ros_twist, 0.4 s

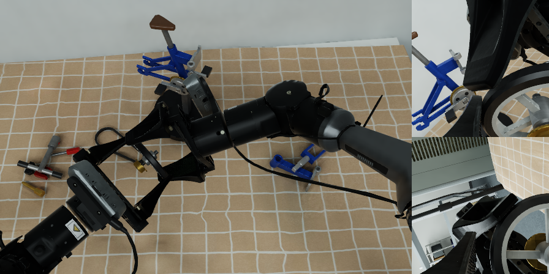R 298 76 214, -8 94 -32, -20 -33 -92, 98. L 289 82 215, 64 -77 -8, -72 -56 -41, 80. Camera 12 26 776, 48 -6 -88, -13 -99 0

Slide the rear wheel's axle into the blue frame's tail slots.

right_twist: {linear: {x: 0.005, y: -0.054, z: 0.012}, angular: {x: -0.05, y: -0.03, z: -0.01}}
right_gripper: {position: 0.100}
left_twist: {linear: {x: 0.170, y: 0.041, z: -0.032}, angular: {x: 0.30, y: -0.20, z: 0.34}}
left_gripper: {position: 0.039}
